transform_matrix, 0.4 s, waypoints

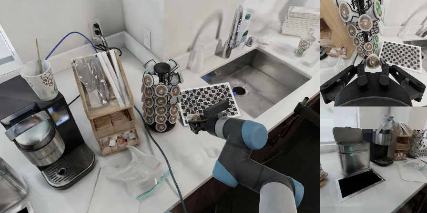R 496 -446 191, 78 -8 -61, -12 -99 -2, 45. Camera 152 2 886, 53 -41 -75, -61 -79 0
matrix: 0.609 -0.117 0.785 0.496 -0.086 -0.993 -0.082 -0.446 0.789 -0.018 -0.615 0.191; gripper: 0.045

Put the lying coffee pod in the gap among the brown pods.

matrix: 0.362 0.044 0.931 0.531 0.016 -0.999 0.041 -0.439 0.932 0.000 -0.362 0.216; gripper: 0.025
